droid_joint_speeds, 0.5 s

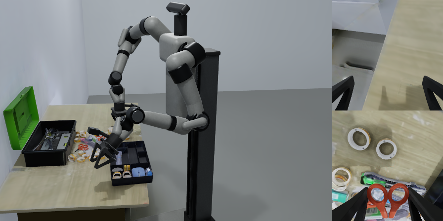R joints -44 71 -84 -118 -75 -32 -43, 279 -207 86, 1 0 -100, -9 100 0, 50. L joints 20 20 6 -135 4 62 -2, 512 271 148, 74 11 -67, -2 -98 -18, 89. Torso joints 680. Base. Camera 750 1573 836, -36 -87 -34, -92 38 0

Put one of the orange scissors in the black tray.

[0.07, -0.12, 0.02, -0.08, 0.41, 0.41, -0.37, 0.91, 0.00, 0.00, 0.00, 0.00, 0.00, 0.00, 0.00, 0.01, 0.000, 0.000, 0.000, 0.000]
